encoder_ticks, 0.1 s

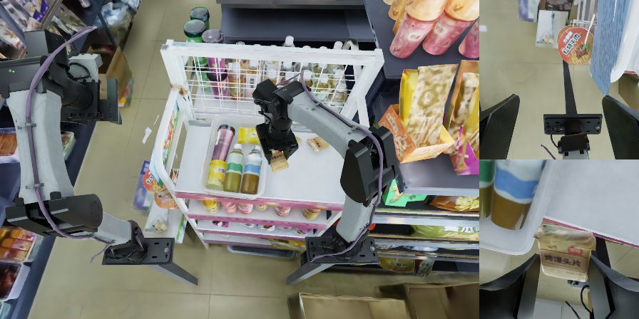R joints 34 104 91 -73 -2 20, 254 -117 153, 3 6 -100, 24 -97 -5, 49. L joints 11 85 110 -87 5 10, 274 352 331, 48 0 -88, -2 -100 -1, 87. Camera -158 -13 898, 48 1 -88, 0 -100 -2
2435,3237,3079,1218,2030,2279,49,2168,3013,3299,1060,2109,2166,87

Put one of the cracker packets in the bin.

2506,3303,3195,1122,2012,2123,43,2168,3013,3299,1060,2109,2166,87
